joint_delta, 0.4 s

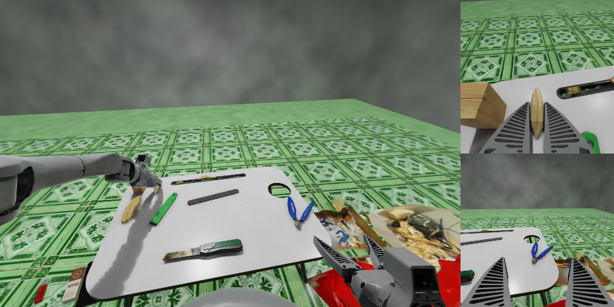R joints -128 3 8 -164 4 -16 5, 341 -262 196, 94 -1 -34, 0 -100 3, 119. L joints -28 50 106 -60 -104 22 9, 767 390 37, 67 0 -75, 0 -100 0, 25. Base. Camera 37 27 634, 87 0 -50, -1 -100 0

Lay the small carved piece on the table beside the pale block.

R500500500500500500500499 L507487500521501495492533 B500500500
